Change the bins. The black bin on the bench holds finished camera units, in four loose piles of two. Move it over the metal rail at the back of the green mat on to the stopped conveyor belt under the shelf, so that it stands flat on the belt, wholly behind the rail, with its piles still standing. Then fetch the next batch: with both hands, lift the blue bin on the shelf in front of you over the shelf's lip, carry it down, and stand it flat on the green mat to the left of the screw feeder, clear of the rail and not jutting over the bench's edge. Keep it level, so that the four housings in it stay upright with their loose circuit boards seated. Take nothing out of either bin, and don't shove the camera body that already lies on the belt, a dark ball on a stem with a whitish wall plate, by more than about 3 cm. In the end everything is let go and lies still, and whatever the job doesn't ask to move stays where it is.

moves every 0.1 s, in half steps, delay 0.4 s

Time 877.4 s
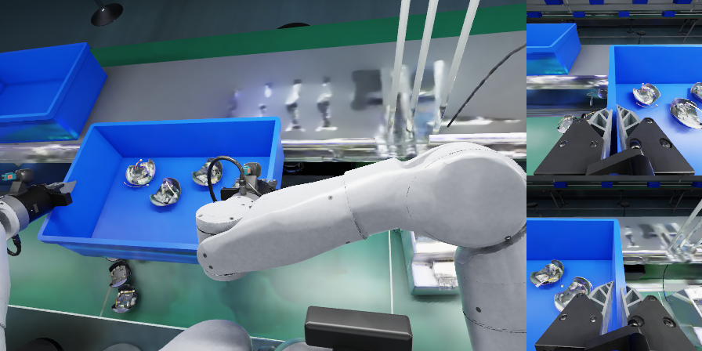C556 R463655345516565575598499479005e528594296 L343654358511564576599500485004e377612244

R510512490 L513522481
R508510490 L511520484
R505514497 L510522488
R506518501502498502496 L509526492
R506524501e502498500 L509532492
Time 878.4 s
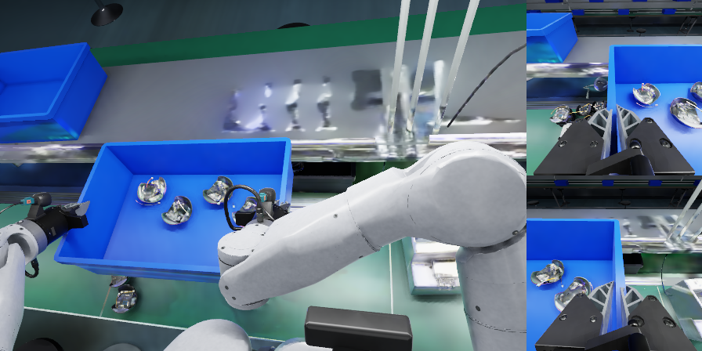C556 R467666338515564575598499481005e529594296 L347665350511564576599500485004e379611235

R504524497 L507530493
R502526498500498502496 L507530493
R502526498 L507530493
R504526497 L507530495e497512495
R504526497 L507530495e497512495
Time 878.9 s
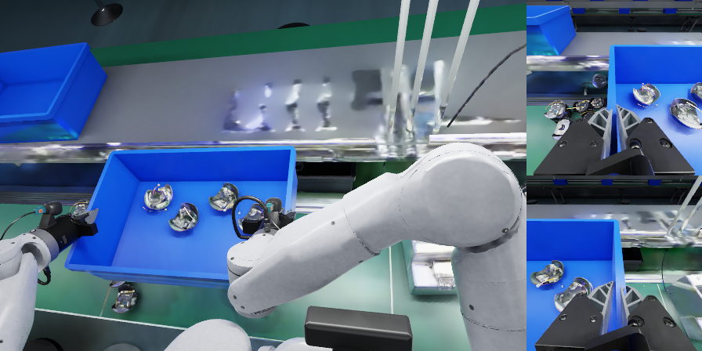C556 R468673336516564575598499480005e527595297 L349672348511564576599499486004e379611234

R504528497 L507530495
R504528497 L507532495
R504526497500498500497 L507530495
R504526497 L509530492
R503528495 L507530493
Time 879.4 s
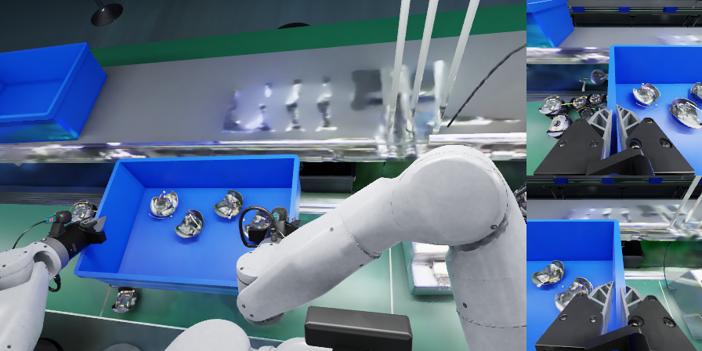C556 R470680335515564575598500481005e526598298 L350679346511564576599499486004e379613233

R503528493 L507530493
R503528493 L507530493
R503528493 L509532492
R503528493 L508532490
R503528493 L509532492
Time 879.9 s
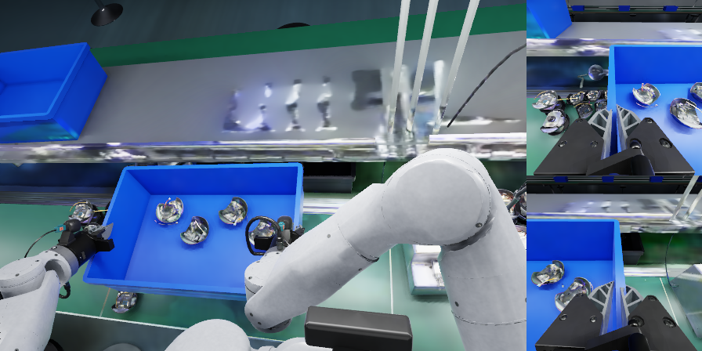C556 R471686333515564576598500481005e524600299 L351686344511563577599499486004e379614233

R503526495 L507530493
R501528496500498500497 L505530493
R499528494 L505532493
R499530494 L505532495
R499530494e496526511 L503532495
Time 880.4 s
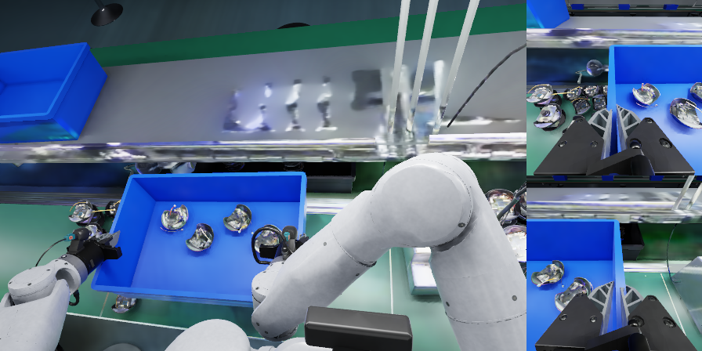C556 R472693331515564576598499481005e521604300 L352693341511563577599499487004e379615232

R497528496e496528511 L503532495
R497530495 L503532493
R497528496 L503530495
R497526496500498502497 L503528495
R498518498 L502520498
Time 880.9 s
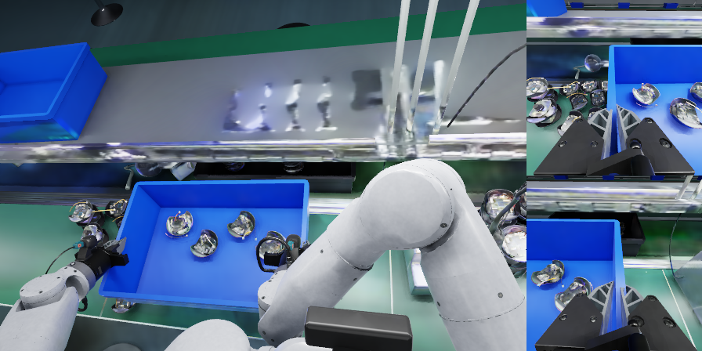C556 R473700329514564576598499482005e518608302 L353700339511563576599499486004e378616234

R496516499 L502518498
R496516499 L502518500
R496518499 L502520500
R496516501 L500518500
R496516501 L500518500
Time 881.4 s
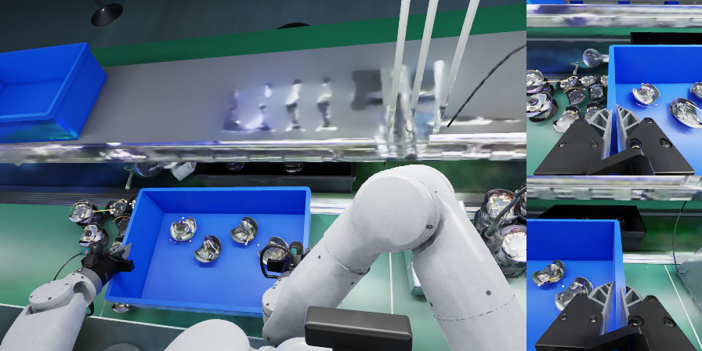C556 R473706327514564576598499483005e516612302 L353706338511564576599499487004e377618235

R496514501 L500516500
R496512501 L502514500
R496510501 L500512500
R496510503 L500512500
R496510503 L500510500
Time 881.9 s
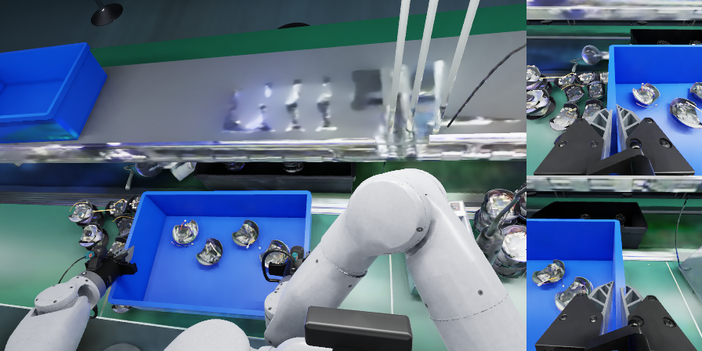C556 R473710326514564576598499483005e514615303 L353710337511564576599499486004e376619236

R496508503 L500510502
R496508501 L502510502
R496508503 L500510502
R495508503 L500510500
R496508503 L500510500
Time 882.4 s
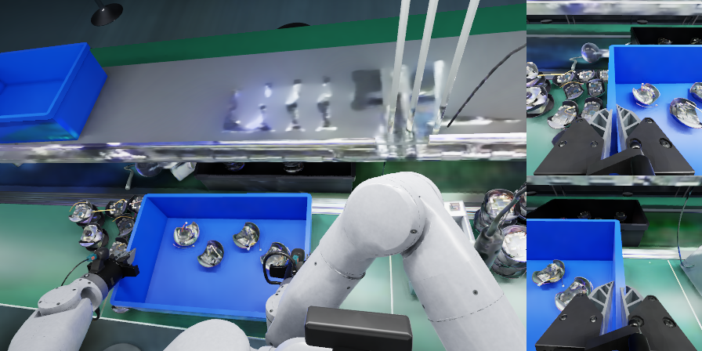C556 R473713326514564576599499483005e513617303 L353712337511564576599499486004e376620237

R496510501 L502512500
R496510503 L502512502
R496508503e505514507 L500512502
R496506503e507512507 L500508502
R496504503 L502506502
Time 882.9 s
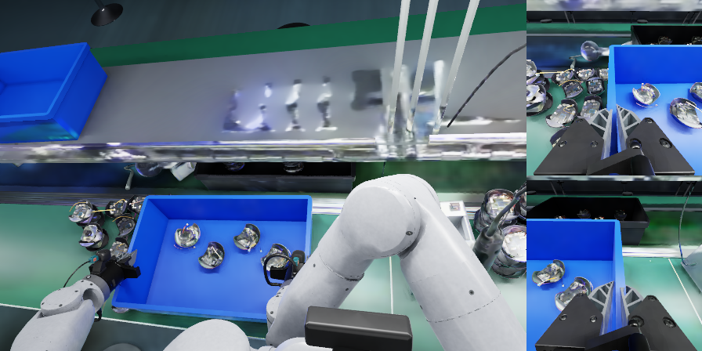C556 R473715326514564576598499483005e512618303 L353714336511564576599499486004e376620238

R497500505 L503502504
R497500505 L503502504
R499500504 L503502504
R499500504 L503502504
R499498504
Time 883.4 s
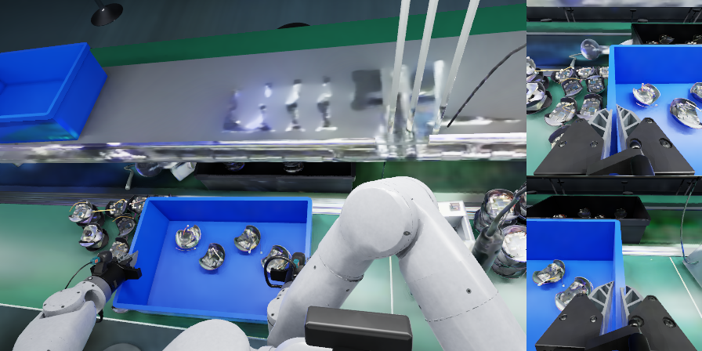C556 R472717325514564576599499483005e512620303 L353716336511564576599499487004e375621239

R498498502
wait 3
R498500500500498500534 L502500500500500500534
R498500500500498500534 L502500500500500500534
R506502499498500498525 L501504496498498500524
R508504498498502498507 L499504494498498500505
R505504497 L499504494
